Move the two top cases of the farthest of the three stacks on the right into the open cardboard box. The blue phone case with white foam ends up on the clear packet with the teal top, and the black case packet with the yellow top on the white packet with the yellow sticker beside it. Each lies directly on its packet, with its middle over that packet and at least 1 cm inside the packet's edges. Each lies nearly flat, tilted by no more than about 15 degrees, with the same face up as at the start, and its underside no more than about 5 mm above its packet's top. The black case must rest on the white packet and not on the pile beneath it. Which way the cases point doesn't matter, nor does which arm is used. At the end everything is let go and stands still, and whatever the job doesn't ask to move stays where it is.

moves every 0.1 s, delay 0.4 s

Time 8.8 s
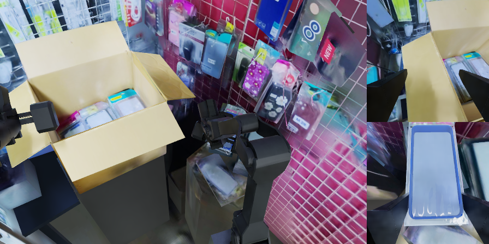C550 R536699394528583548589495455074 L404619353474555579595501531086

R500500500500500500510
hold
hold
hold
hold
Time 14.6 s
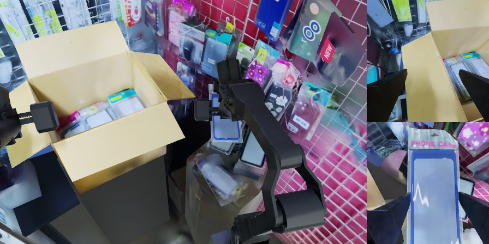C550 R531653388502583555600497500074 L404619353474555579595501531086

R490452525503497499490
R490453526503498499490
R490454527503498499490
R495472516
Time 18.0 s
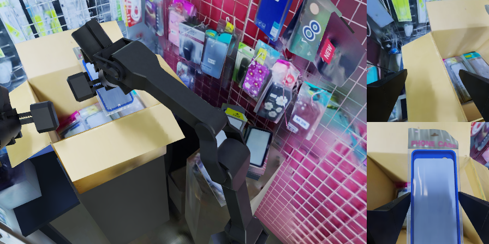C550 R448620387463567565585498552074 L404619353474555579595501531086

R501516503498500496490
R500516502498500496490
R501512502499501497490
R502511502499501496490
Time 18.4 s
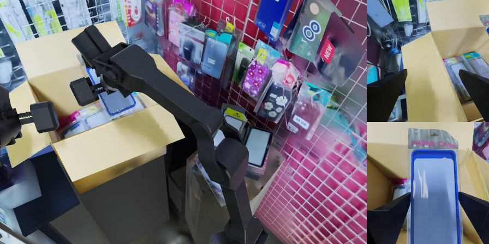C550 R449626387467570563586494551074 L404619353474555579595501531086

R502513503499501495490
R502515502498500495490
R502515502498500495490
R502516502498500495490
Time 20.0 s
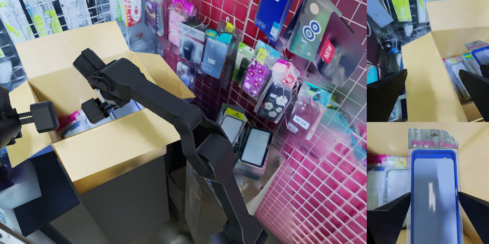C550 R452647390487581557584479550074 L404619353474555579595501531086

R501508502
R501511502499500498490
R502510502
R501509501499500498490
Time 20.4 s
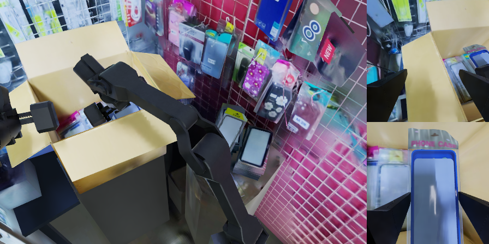C550 R453652391491583555583476550074 L404619353474555579595501531086

R502509501
R501505501499500499490
R501506501
R500504501499501499490
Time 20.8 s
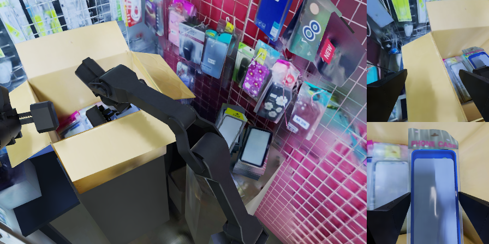C550 R453655391493584554583475550074 L404619353474555579595501531086

R501505501
R501505501
R501504501
R501504501
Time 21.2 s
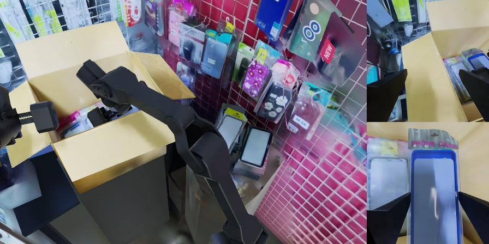C550 R454658392494585553583474550074 L404619353474555579595501531086

R500504501
R500505500
R501504500499500499490
R501504501
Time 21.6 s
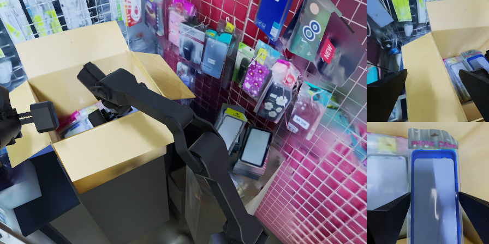C550 R454660392495585553583474550074 L404619353474555579595501531086

R500504501
R500505501
R500503500
hold
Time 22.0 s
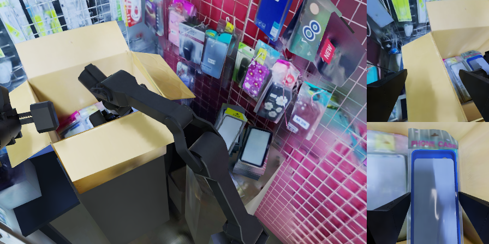C550 R454661392496585552583474550074 L404619353474555579595501531086

hold
hold
hold
hold
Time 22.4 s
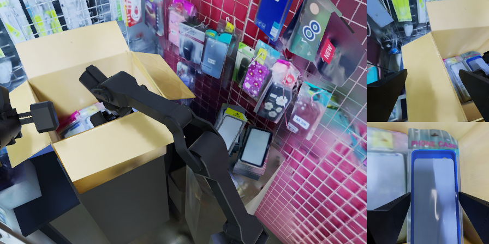C550 R454662392496585552582474550074 L404619353474555579595501531086

hold
R500500500500500500514
R500500500500500500513
R499500500500500500510
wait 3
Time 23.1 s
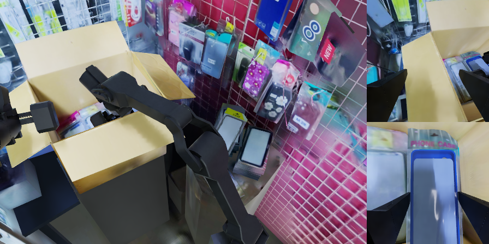C550 R454663392496585552582473550082 L404619353474555579595501531086

hold
hold
R498490498501500503500
R496480498502499505500
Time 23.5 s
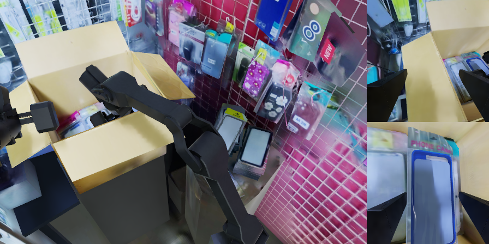C550 R454662392496585552582474550086 L404619353474555579595501531086

R495469495502498508500
R496466494501498509500
R498458489499498512500
R499451485498498515500
R506447485499498515500
R512447487501498512500
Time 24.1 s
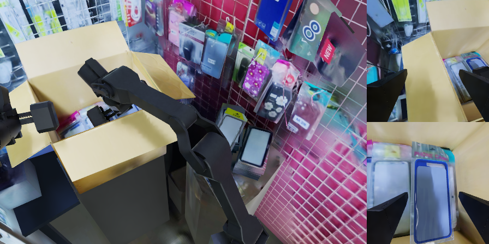C550 R453654391489584553583479551086 L404619353474555579595501531086

R521451491505499508500
R526451494507500507500
R517472497505500504500
R506490499
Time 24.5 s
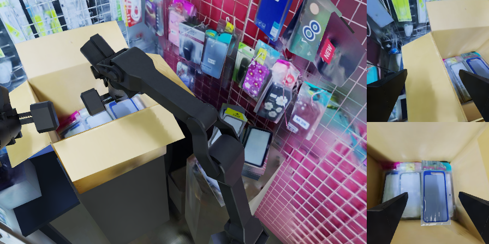C550 R453635386472581552585495553086 L404619353474555579595501531086

hold
hold
hold
hold
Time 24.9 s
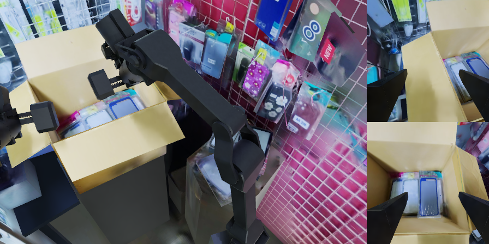C550 R461619385466574558585498553086 L404619353474555579595501531086

R503502501
R512501505499502500500
R524503510499504500500
R536504513500506500500
R547507514500507501500
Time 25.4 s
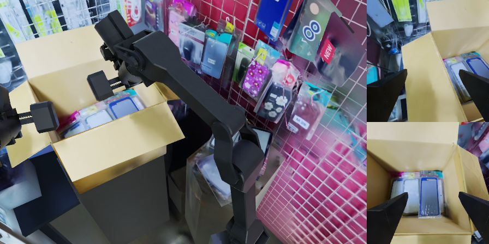C550 R461620384466574558585498553086 L404619353474555579595501531086

R555510513499509501500
R561513510499510501500
R564515506500511501500
R566519500500511501500
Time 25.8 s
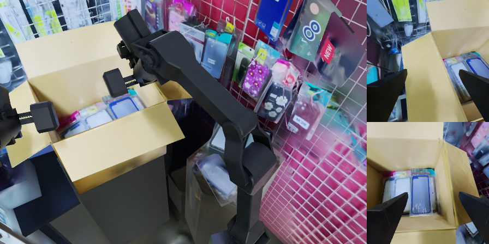C550 R472622388469575559588499548086 L404619353474555579595501531086

R566523495499511501500
R563525490500511502500
R559526487500511501500
R552527484501510501500
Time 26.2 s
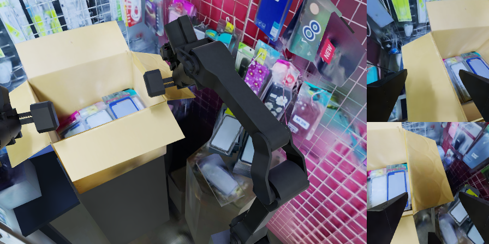C550 R497627391477575562594500534086 L404619353474555579595501531086

R545526483501510501500
R536525483500508501500
R529521485500507501500
R521516488501505501500
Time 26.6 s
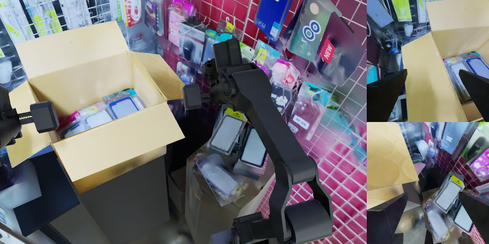C550 R522637386485575565598503519086 L404619353474555579595501531086

R512509493501503501500
R504503498
hold
hold
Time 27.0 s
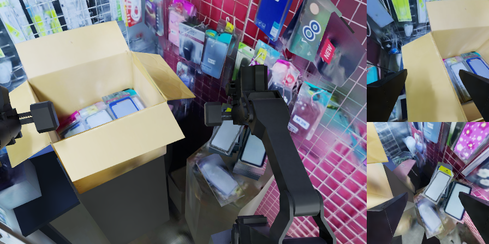C550 R535646379491574567600504508086 L404619353474555579595501531086

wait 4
R501502502499501500500
R502508509497504501500
R502517518493508501500
R503525526491512502500
R504533530489515502500
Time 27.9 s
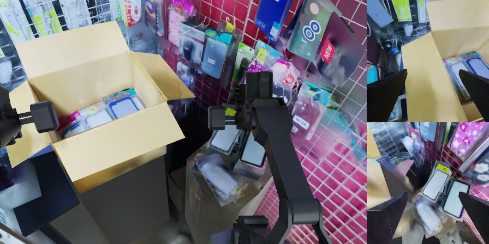C550 R537647378492574567600504507086 L404619353474555579595501531086

R504540533489517501500
R503547533489518500500
R503550530489518499500
R502552526490517498500
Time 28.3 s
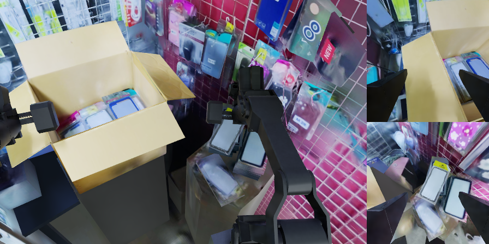C550 R538655385499580561600506494086 L404619353474555579595501531086

R502549521492516497500
R501544516494513497500
R501534511496510498500
R499521507498506499500
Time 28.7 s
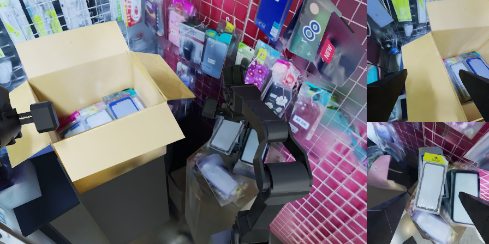C550 R540673398512588547595503470086 L404619353474555579595501531086

R500508503
hold
hold
hold
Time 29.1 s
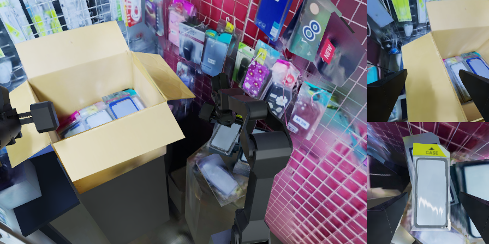C550 R540689403523590537589496454086 L404619353474555579595501531086

hold
R500502500
R501504500
R501505500
R500506499
R500506500
R501506500
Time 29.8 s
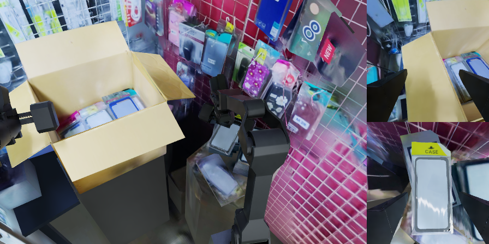C550 R540690404524590536588496453086 L404619353474555579595501531086

R500505500
R500505499
R501505500
R501506500
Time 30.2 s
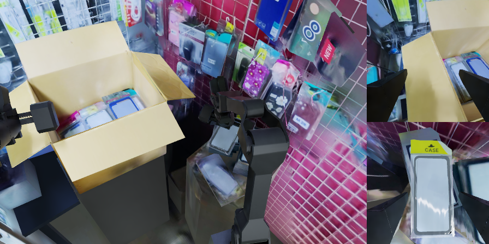C550 R541692404524590536588496453086 L404619353474555579595501531086

R501506500
R500506499
R500505500500499501500
R500506500
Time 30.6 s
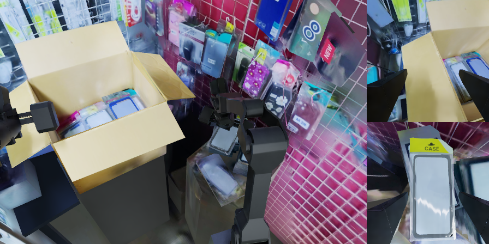C550 R541694404524590536588496453086 L404619353474555579595501531086

R501506500
R501505500
R500505500
R501506500
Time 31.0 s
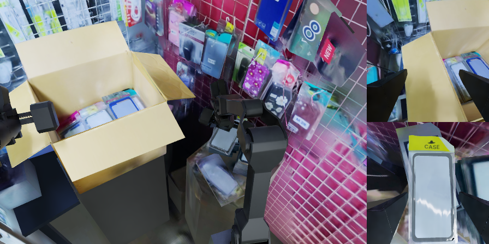C550 R541696404523590537588497453086 L404619353474555579595501531086

R501505500
R500505501
R500505500
R500503500
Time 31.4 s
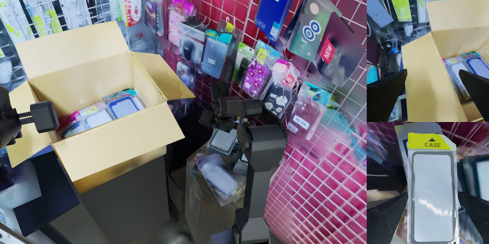C550 R541698404523590537588497453086 L404619353474555579595501531086

hold
hold
hold
R500500500500500500476
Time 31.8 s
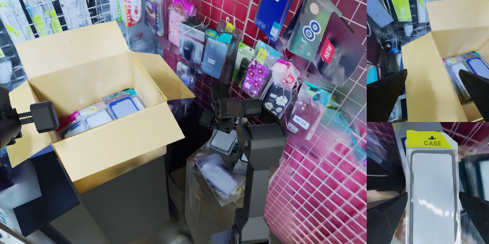C550 R542699405523590537588497453086 L404619353474555579595501531086

R500500500500500500477
R500501500500500500487
R500502499500500500489
R500500500500500500489
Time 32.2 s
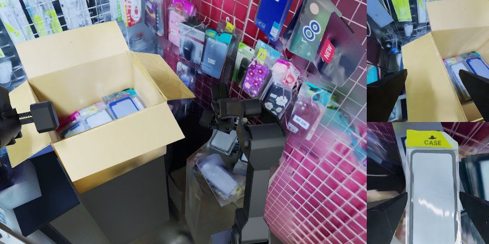C550 R542699405523590537588497453081 L404619353474555579595501531086

R500500500500500500489
R496484491500497500490
R492467482500493500490
R489461477502486500490
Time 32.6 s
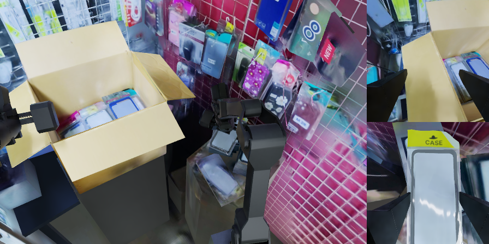C550 R541700405523590537588497453074 L404619353474555579595501531086

R489464475503481500490
R490463476503479500490
R491458478503480500490
R492449484505481499490
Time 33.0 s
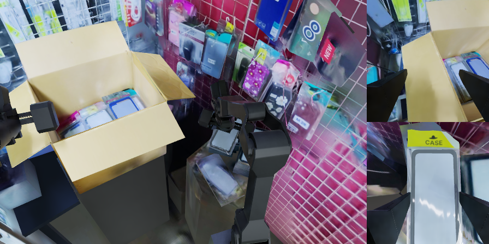C550 R539692400520590538591497459074 L404619353474555579595501531086

R493444488506482500490
R492440497507484500490
R490440502507487500490
R485442508506491500490
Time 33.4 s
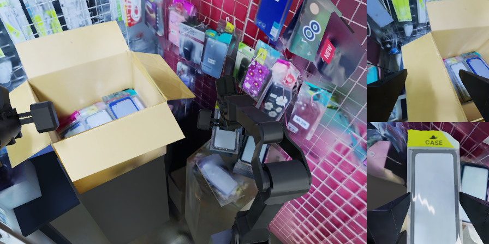C550 R535676392508589545599499486074 L404619353474555579595501531086

R483443512506493501490
R478446516506494501490
R475448518506496501490
R471450519505498500490
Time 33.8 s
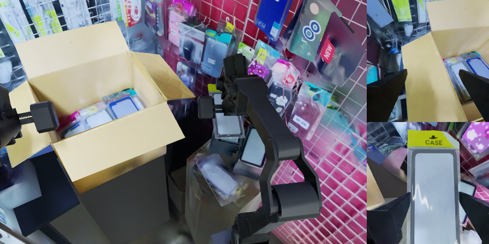C550 R532653391498585553600498506074 L404619353474555579595501531086

R470452520505499500490
R468453520505499500490
R467455520505499500490
R480472512503500501490
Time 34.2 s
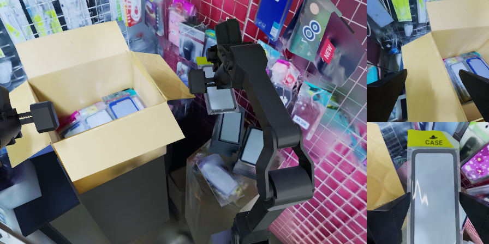C550 R523632398493580559599499514074 L404619353474555579595501531086

R494491504
hold
hold
hold
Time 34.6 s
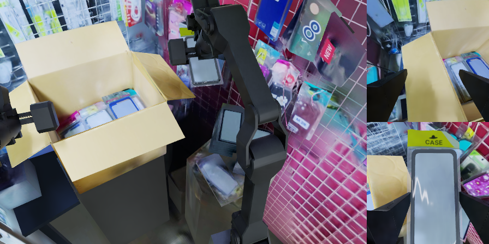C550 R510615407492577564599497515074 L404619353474555579595501531086

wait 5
R491500500501498500490
R467502498502494500490
R437504493504488500490
R412506484505483501490
R399507473505481502490
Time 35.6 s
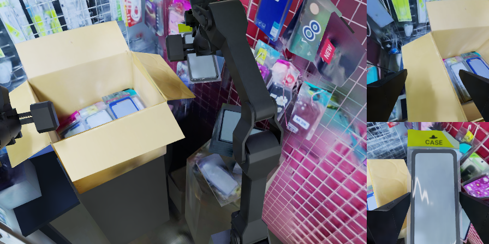C550 R510614407492577564599498515074 L404619353474555579595501531086

R398508462505481503490
R407508455505482503490
R427506457504486503490
R455504471502491502490
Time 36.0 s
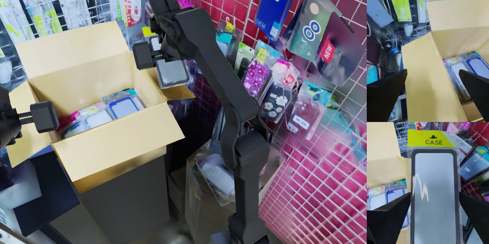C550 R482616403480573566594497533074 L404619353474555579595501531086

R482501488501497501490
R498501499
hold
hold
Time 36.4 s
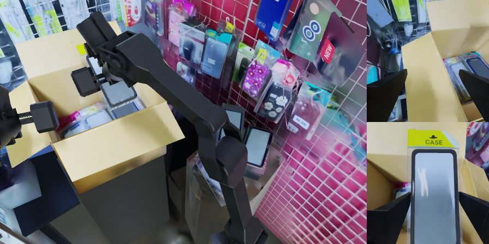C550 R448619388462568563585498553074 L404619353474555579595501531086

hold
hold
R499506500499500500490
R498512500498500499490
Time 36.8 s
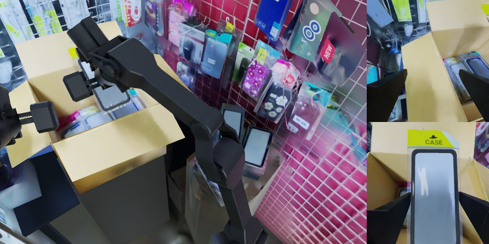C550 R446619386461567563584497554074 L404619353474555579595501531086

R497515499497500498490
R497515499497500498490
R498516499497500498490
R498517499497500498490
R497516498497499498490
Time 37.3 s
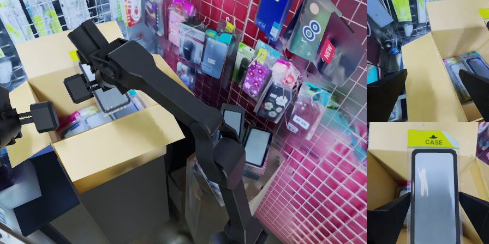C550 R445622386462568562584498554074 L404619353474555579595501531086

R498513499
R497513499498500498490
R497513499497500498490
R497515498497500498490
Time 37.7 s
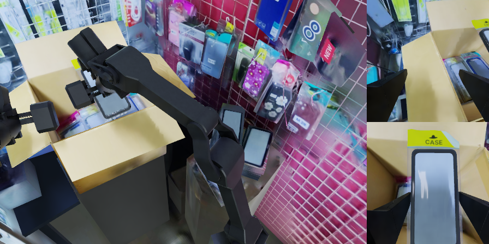C550 R445628386464572560584498554074 L404619353474555579595501531086

R497515498497500498490
R497516499497500498490
R496515499497500498490
R497515498497500498490
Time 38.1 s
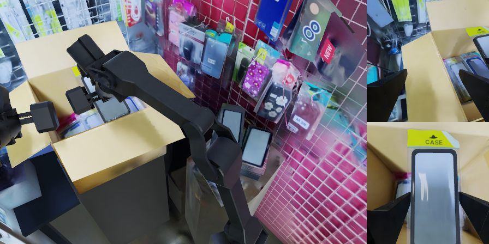C550 R444633385465574557584497555074 L404619353474555579595501531086

R498513499498500498490
R497512498497500498490
R495513498497500498490
R495515498497500498490
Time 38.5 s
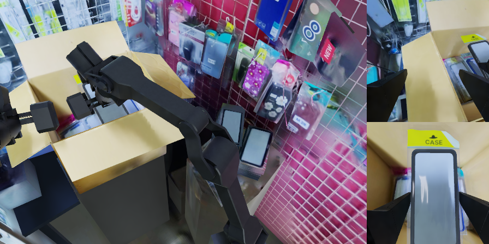C550 R443639385467578554584497555074 L404619353474555579595501531086

R495515497497500498490
R495515497496500497490
R495515497496500497490
R495515498497500498490
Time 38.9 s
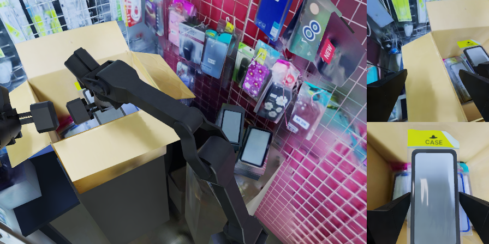C550 R441644384469580551584497555074 L404619353474555579595501531086

R496512498498500499490
R495512497498500498490
R494511496497500498490
R494512496497500498490
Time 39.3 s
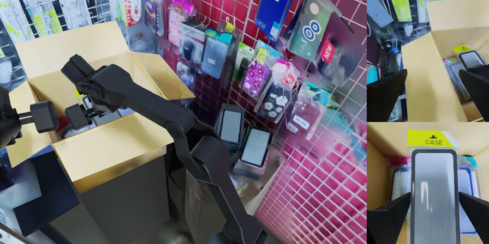C550 R440650383472584547584497555074 L404619353474555579595501531086

R495511497
R495509498498500499490
R496509498
R496508498498500499490
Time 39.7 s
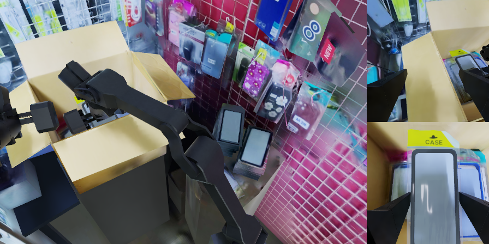C550 R438654382474586545584497554074 L404619353474555579595501531086

R496509497
R496506498499500499490
R497505498
R498504499499500499490
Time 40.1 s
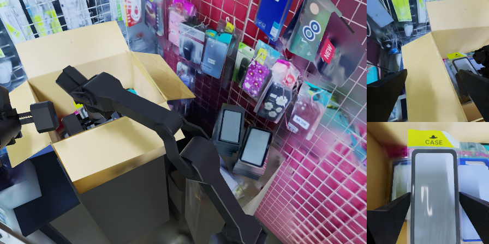C550 R436658381475587542584497555074 L404619353474555579595501531086

R499507499
R499505499
R499505499
R498505499499500500490
